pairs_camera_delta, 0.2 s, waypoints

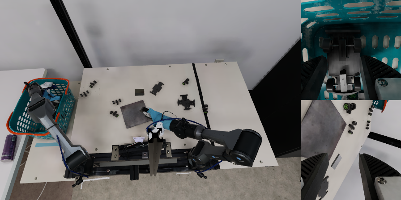R -28 70 888, -68 -22 70, -49 -57 -66, 48. L -676 14 1184, -8 31 95, 99 9 6, 49. Camera 1061, -1 -50 -86

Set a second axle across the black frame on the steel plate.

R: position x=+0 y=+0 z=+0 grip=+1 | L: position x=+0 y=+3 z=+3 rotation rx=-0.1 ry=+0.1 rz=-0.1 grip=-13
